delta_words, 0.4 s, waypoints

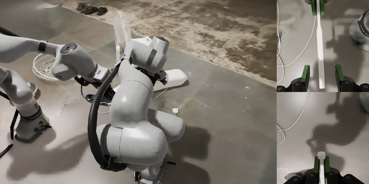R -2 705 725, -32 94 -10, 29 0 -96, 11. L -126 668 683, 44 89 12, 28 -1 -96, 45. Camera 1008, 0 68 73, 100 0 0

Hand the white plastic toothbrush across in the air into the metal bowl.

R up 1 tipaway 0 close 10 L right 6 up 1 away 4 tipaway 1 ccw 1 open 1
